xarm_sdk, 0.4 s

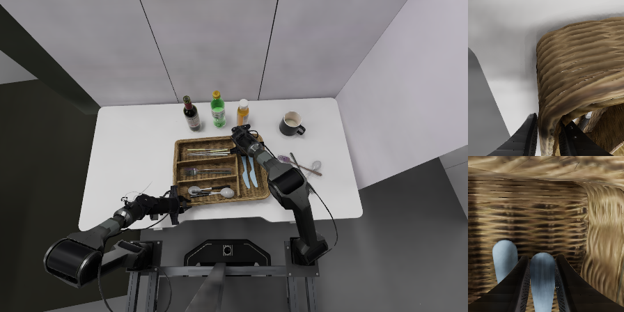R 406 -122 42, 11 -20 -97, 12 -97 21, 20. L 175 140 68, 15 -52 -84, 99 7 13, 17. Camera 29 -39 1012, 35 -1 -94, -2 -100 1
right.set_servo_cartesian([405.6, -122.0, 42.2, 167.8, -4.9, 8.4])
right.set_gripper_position(167)
left.set_servo_cartesian([175.2, 139.6, 67.6, 170.9, 31.9, 89.0])
left.set_gripper_position(145)

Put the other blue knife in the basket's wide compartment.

right.set_servo_cartesian([407.0, -126.6, 34.6, 167.1, -5.3, 8.4])
right.set_gripper_position(0)
left.set_servo_cartesian([175.3, 139.5, 67.6, 170.9, 31.9, 89.0])
left.set_gripper_position(64)
